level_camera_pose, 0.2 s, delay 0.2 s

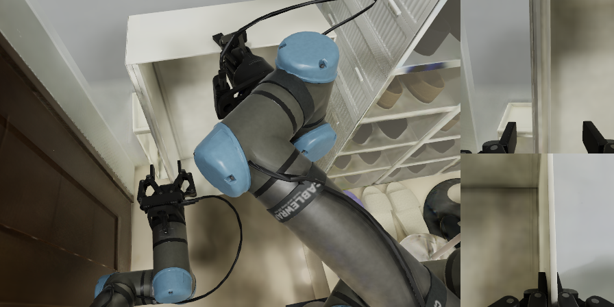R -22 431 498, -50 10 86, -2 -99 10, 7. L -168 701 343, -17 14 98, 99 -1 17, 66. Camera 1262, 0 88 48, 100 0 0
R495608375450510586498401510007 L458675336483514598599499517066

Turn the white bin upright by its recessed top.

R495608375450510586498401510000 L458676338484514598599499517055
